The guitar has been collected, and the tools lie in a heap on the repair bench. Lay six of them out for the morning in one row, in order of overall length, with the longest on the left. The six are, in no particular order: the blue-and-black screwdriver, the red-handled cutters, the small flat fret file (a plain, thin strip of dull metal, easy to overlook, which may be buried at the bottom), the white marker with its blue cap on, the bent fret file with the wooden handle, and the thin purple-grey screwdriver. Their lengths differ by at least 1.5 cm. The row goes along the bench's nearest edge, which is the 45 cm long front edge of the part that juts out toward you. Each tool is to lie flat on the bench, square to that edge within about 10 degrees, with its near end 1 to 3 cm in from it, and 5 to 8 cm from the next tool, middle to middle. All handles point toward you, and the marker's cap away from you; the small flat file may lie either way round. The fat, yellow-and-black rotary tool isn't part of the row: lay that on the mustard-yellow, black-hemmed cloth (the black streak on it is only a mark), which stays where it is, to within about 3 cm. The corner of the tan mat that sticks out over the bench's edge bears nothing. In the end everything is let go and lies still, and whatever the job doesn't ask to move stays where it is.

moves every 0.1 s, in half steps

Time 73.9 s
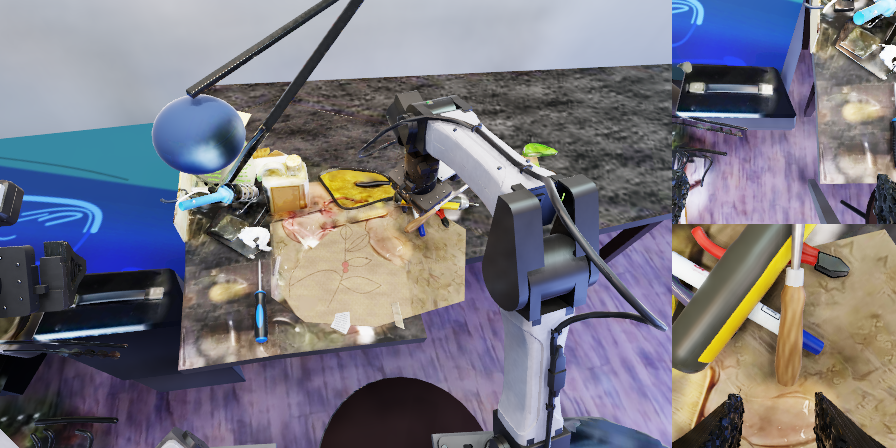C557 R539658360515598512561501421037 L410600298490582556599505510094

R525520506501508490500
R523520506501508492500
R521520504501506492500
R521520504499506492500
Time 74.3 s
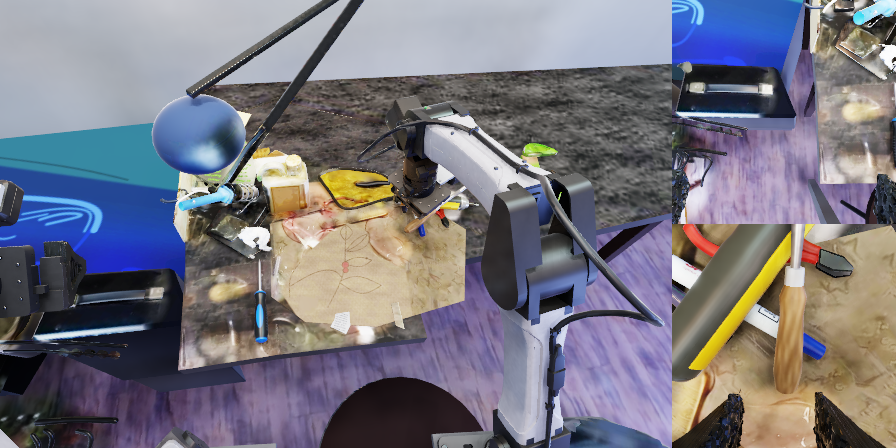C557 R539660360515598512561500421037 L410600298490582556599505510094

R521516504501506492500
R521512504501506492500
R520510502499506492500
R521504504501506492500
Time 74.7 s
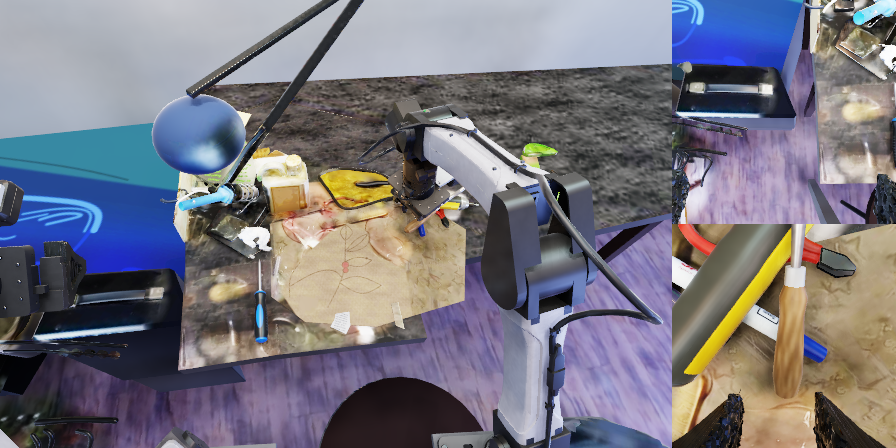C557 R539661360515598512561500421037 L410600298490582556599505510094

R521504504501506492500
R521504504501506492500
R521504504499506492500
R520504502499506492500
R520504502499506492500
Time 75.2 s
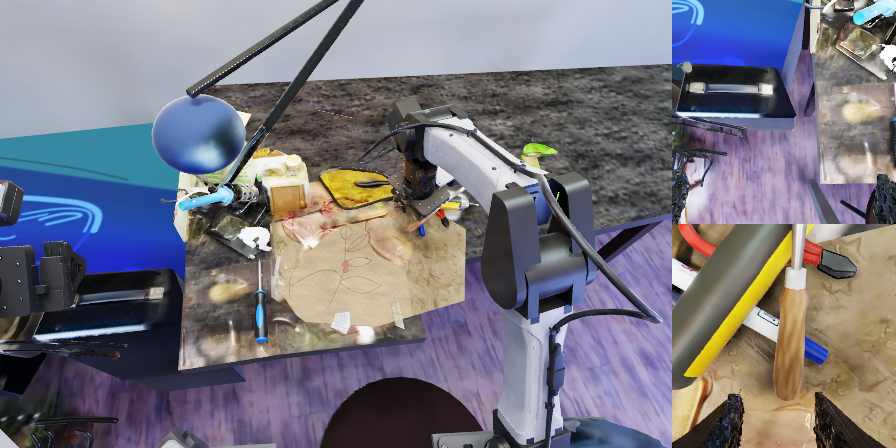C557 R539662360515598512561500420037 L410600298490582556599505510094

R518502502499506492500
R518502502501506492500
R518502502501506492500
R518500502501506492500
R518500502501506492500
R518500502501506492500
R518500502499506492500
R518500502501506492500
R516502502499504494500
